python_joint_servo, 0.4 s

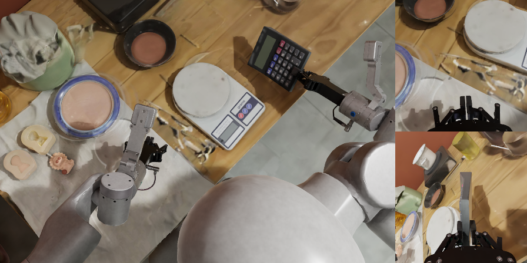R joints -72 4 45 -130 78 22 22, 226 -403 133, 94 3 -35, -22 -71 -67, 12. L joints -76 40 100 -121 -93 35 31, 352 -30 98, 35 -52 -78, -84 -54 -2, 2. Camera 110 40 1067, 18 -17 -97, -69 -73 0
right.servo_j([-1.259, 0.066, 0.791, -2.277, 1.357, 0.383, 0.389])
right.gripper.move(0.012)
left.servo_j([-1.318, 0.699, 1.743, -2.120, -1.630, 0.613, 0.543])
left.gripper.move(0.002)

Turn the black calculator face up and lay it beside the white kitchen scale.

right.servo_j([-1.234, 0.048, 0.806, -2.270, 2.192, 0.565, -0.014])
right.gripper.move(0.000)
left.gripper.move(0.003)
